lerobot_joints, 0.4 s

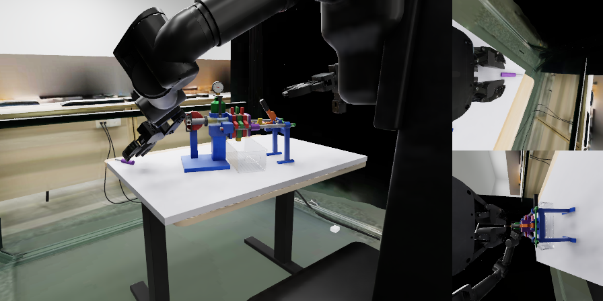R joints 71 -92 -32 -137 128 15 -8, 314 -73 236, 37 89 -27, -92 39 0, 7. L joints -33 58 -53 -93 95 9 53, 554 401 34, 64 31 -71, 44 -90 0, 31. Camera -407 690 313, 79 -55 -26, -57 -82 0
{"right_j1.pos": 71.2, "right_j2.pos": -92.4, "right_j3.pos": -31.7, "right_j4.pos": -136.5, "right_j5.pos": 127.8, "right_j6.pos": 14.9, "right_j7.pos": -7.7, "right_grip.pos": 9, "left_j1.pos": -33.0, "left_j2.pos": 57.7, "left_j3.pos": -52.8, "left_j4.pos": -93.1, "left_j5.pos": 95.1, "left_j6.pos": 9.3, "left_j7.pos": 52.8, "left_grip.pos": 38}

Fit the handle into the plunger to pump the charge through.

{"right_j1.pos": 71.2, "right_j2.pos": -92.4, "right_j3.pos": -31.7, "right_j4.pos": -136.5, "right_j5.pos": 127.8, "right_j6.pos": 14.9, "right_j7.pos": -7.7, "right_grip.pos": 8, "left_j1.pos": -34.5, "left_j2.pos": 55.1, "left_j3.pos": -53.5, "left_j4.pos": -87.7, "left_j5.pos": 93.8, "left_j6.pos": 10.0, "left_j7.pos": 49.9, "left_grip.pos": 38}
